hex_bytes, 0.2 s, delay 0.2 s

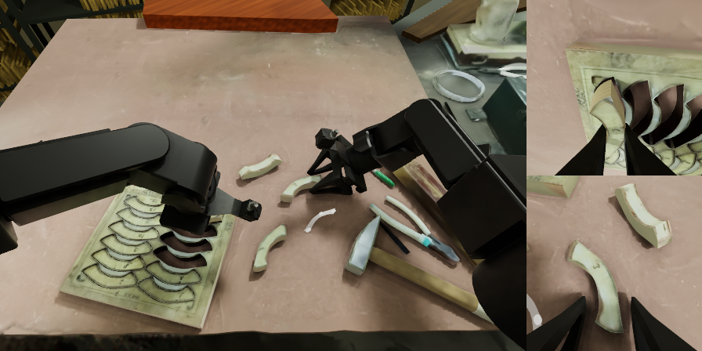R 107 483 330, -71 70 0, 0 0 100, 43. L -122 453 239, -18 97 18, -19 15 -97, 17. Camera 500, 0 81 58, 100 0 0

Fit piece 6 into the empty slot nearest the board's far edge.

8037FF7FD8008008009227FA7FD80C800800800FFF
